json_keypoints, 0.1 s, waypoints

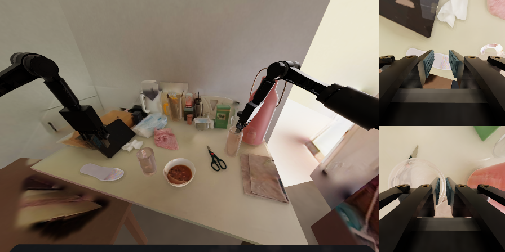R 675 -276 147, 24 12 -96, 66 -75 7, 11. L 546 420 168, 18 0 -98, 3 -100 0, 30. Base. Camera 103 0 547, 85 1 -53, 0 -100 -1
{"right": {"points": [645.8, -289.5, 262.5, 664.3, -263.8, 145.6, 684.9, -287.2, 147.9]}, "left": {"points": [524.6, 419.1, 285.8, 546.9, 394.7, 167.8, 545.5, 444.6, 167.7]}, "base": [0.0, 0.0, 0.000]}

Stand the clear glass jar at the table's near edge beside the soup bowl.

{"right": {"points": [645.8, -291.6, 268.6, 666.2, -268.4, 152.1, 681.8, -285.9, 153.7]}, "left": {"points": [524.9, 420.1, 285.9, 547.4, 395.0, 168.0, 545.7, 445.8, 167.8]}, "base": [0.0, -0.1, -0.001]}
